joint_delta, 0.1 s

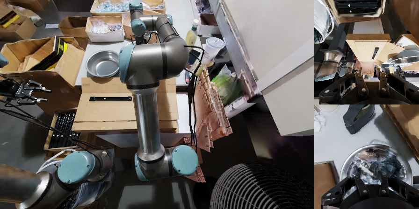R joints 95 -44 59 -105 -90 -50, 772 -27 74, 0 0 -100, -81 58 -1, 60. L joints 131 -65 91 -63 -131 154, 352 469 160, -3 -89 -45, 100 -4 0, 50. Camera -8 -88 754, 43 -5 -90, -5 -100 3

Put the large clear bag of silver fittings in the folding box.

R499505507489500500501 L500500500500500500499
